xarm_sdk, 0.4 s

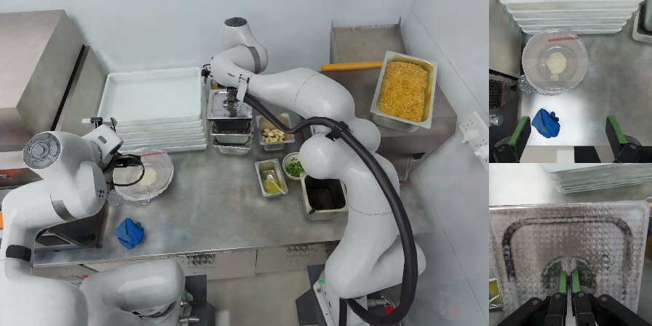R 663 32 292, 0 11 -99, 100 -7 -1, 8. L 345 376 395, 47 1 -89, 0 -100 -1, 91. Camera -123 23 1099, 53 -3 -85, -8 -100 -2
right.set_servo_cartesian([663.1, 32.1, 291.8, -179.4, -6.2, 85.7])
right.set_gripper_position(78)
left.set_servo_cartesian([345.4, 376.3, 394.7, -179.5, -27.7, 0.0])
left.set_gripper_position(850)

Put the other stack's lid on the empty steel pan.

right.set_servo_cartesian([666.6, 30.5, 277.5, -179.8, -6.3, 84.3])
right.set_gripper_position(2)
